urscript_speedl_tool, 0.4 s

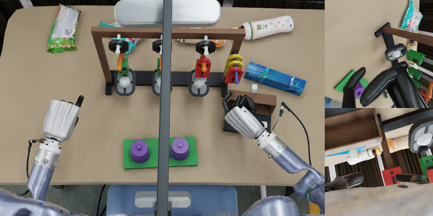R 234 1108 484, 6 46 88, -95 -24 18, 53, tips -13 86 138, -25 125 153, -27 73 96, -43 81 86, -57 79 69. L -246 1090 439, 46 73 50, 31 -66 68, 52, tips 23 80 131, 44 122 147, 37 72 86, 53 78 76, 67 77 62. Camera 1278, 0 93 38, 100 0 0

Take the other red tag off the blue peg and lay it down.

speedl(in_tool([-0.014, 0.033, 0.016, -0.04, -0.26, -0.41]), a=5) # right
rq_move(108) # right
set_thumb([0.000, 0.000, 0.000]) # right
set_index([0.000, 0.000, 0.000]) # right
set_middle([0.000, 0.000, 0.000]) # right
set_ring([0.000, 0.000, 0.000]) # right
set_little([0.000, 0.000, 0.000]) # right
speedl(in_tool([0.079, -0.058, -0.056, -0.08, -0.19, -0.41]), a=5) # left
rq_move(107) # left
set_thumb([0.000, 0.000, 0.000]) # left
set_index([0.000, 0.000, 0.000]) # left
set_middle([0.000, 0.000, 0.000]) # left
set_ring([0.000, 0.000, 0.000]) # left
set_little([0.000, 0.000, 0.000]) # left
